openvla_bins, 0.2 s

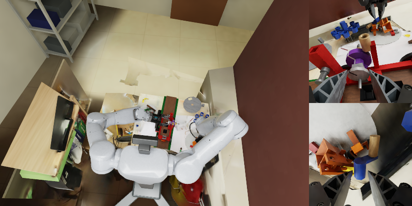R 365 281 1326, 22 57 79, 82 -55 17, 25. L 100 146 1375, 87 26 42, -19 96 -21, 37. Camera 1355, 2 -48 -88

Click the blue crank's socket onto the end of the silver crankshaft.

128 129 129 128 128 128 79 128 128 128 128 128 128 0
